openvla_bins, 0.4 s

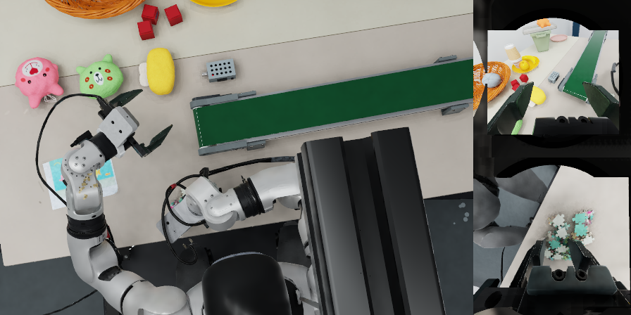R -73 108 1217, -5 20 98, -65 -75 13, 37. L -154 -85 1079, 69 -58 43, 65 76 -2, 82. Camera 1240, 0 -16 -99

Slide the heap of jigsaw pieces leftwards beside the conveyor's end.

115 130 129 130 128 125 110 128 128 128 128 128 128 255
